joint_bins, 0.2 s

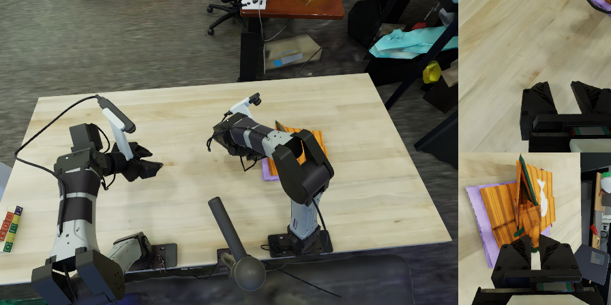R joints 35 106 75 -81 49 48, 291 -224 101, 22 -76 -61, -16 -65 75, 12. L joints 13 65 55 -57 39 54, 268 191 171, 45 -54 -71, -75 -66 1, 39. Camera -112 -20 851, 48 -3 -87, -8 -100 -1

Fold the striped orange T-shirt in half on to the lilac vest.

128 129 129 127 128 129 0 128 128 128 128 128 128 108
